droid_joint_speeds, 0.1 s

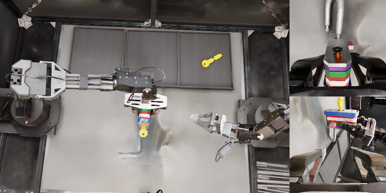R joints 36 -24 74 -108 48 51, -21 -169 144, 20 91 -37, 14 35 93, 48. L joints 6 23 -4 -13 75 -78, -4 16 106, -26 0 -97, 0 -100 0, 38. Camera -164 10 1061, 23 1 -97, 5 -100 0

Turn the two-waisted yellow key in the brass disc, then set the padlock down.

[0.00, 0.00, 0.00, 0.00, 0.00, 0.00, 0.07, 0.01, -0.05, 0.23, -0.02, -0.20, 0.04, 1.00]
